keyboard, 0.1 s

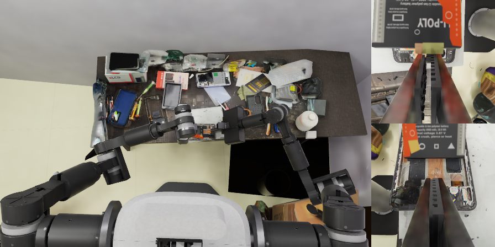R 114 1245 348, -71 71 0, -1 -1 100, 0. L -22 1212 339, -1 100 3, 0 3 -100, 4. Camera 1280, -1 96 29, 100 1 0

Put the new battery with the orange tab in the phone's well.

L> f4 x4
